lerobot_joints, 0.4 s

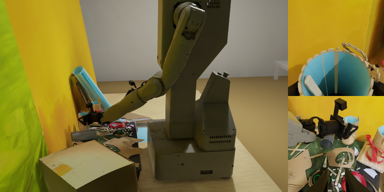R joints 39 -20 10 110 -8 0 2, 342 -171 214, 87 31 -38, 34 -94 0, 23. L joints 20 -4 -37 -35 9 -23 8, 635 -138 106, 76 -61 -22, -62 -78 0, 66. Torso joints -573. Base. Camera 415 1848 979, -9 -93 -34, -100 10 0
{"right_j1.pos": 39.5, "right_j2.pos": -20.2, "right_j3.pos": 10.2, "right_j4.pos": 110.3, "right_j5.pos": -8.5, "right_j6.pos": 0.2, "right_j7.pos": 2.1, "right_grip.pos": 25, "left_j1.pos": 19.8, "left_j2.pos": -3.8, "left_j3.pos": -37.1, "left_j4.pos": -35.1, "left_j5.pos": 9.0, "left_j6.pos": -23.4, "left_j7.pos": 7.5, "left_grip.pos": 73, "t1.pos": -573.4, "forward.pos": 0.0, "left.pos": 0.0, "turn_left.pos": 0.0}

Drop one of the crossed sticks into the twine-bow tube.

{"right_j1.pos": 39.5, "right_j2.pos": -20.2, "right_j3.pos": 10.2, "right_j4.pos": 110.3, "right_j5.pos": -8.5, "right_j6.pos": 0.2, "right_j7.pos": 2.1, "right_grip.pos": 26, "left_j1.pos": 21.4, "left_j2.pos": -3.5, "left_j3.pos": -40.9, "left_j4.pos": -33.0, "left_j5.pos": 12.9, "left_j6.pos": -24.5, "left_j7.pos": 6.9, "left_grip.pos": 29, "t1.pos": -573.4, "forward.pos": 0.0, "left.pos": 0.0, "turn_left.pos": 0.0}
